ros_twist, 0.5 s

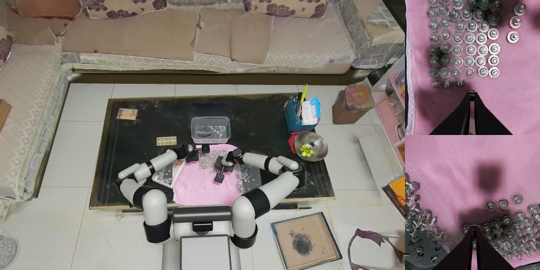R 343 -144 73, 0 -1 -100, 42 91 -1, 4. L 421 9 72, 3 -34 -94, -100 -6 -1, 5. Camera -140 14 1345, 49 -3 -87, -5 -100 1

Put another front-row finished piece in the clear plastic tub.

right_twist: {linear: {x: 0.051, y: 0.007, z: 0.018}, angular: {x: 0.02, y: -0.02, z: -0.17}}
right_gripper: {position: 0.000}
left_twist: {linear: {x: -0.008, y: 0.031, z: 0.010}, angular: {x: 0.00, y: 0.00, z: 0.00}}
left_gripper: {position: 0.000}
